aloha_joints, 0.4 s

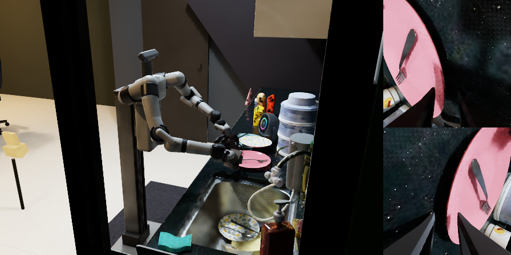R joints -26 26 -27 -77 -66 -52 -30, 564 -39 26, 24 66 -71, 24 67 70, 27. L joints -7 61 -32 -122 -47 1 -35, 509 139 26, 54 -38 -75, -61 43 -66, 28. Torso joints 677. Base. Camera 862 -1637 827, -31 89 -34, 94 33 0
[-0.124, 1.067, -0.554, -2.134, -0.813, 0.021, -0.615, 0.31, -0.445, 0.446, -0.473, -1.344, -1.144, -0.901, -0.529, 0.31, 0.677, 0.000, 0.000, 0.000]

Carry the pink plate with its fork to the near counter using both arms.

[-0.124, 1.037, -0.558, -2.109, -0.828, 0.013, -0.618, 0.31, -0.445, 0.420, -0.471, -1.317, -1.170, -0.903, -0.516, 0.31, 0.677, 0.000, 0.000, 0.000]
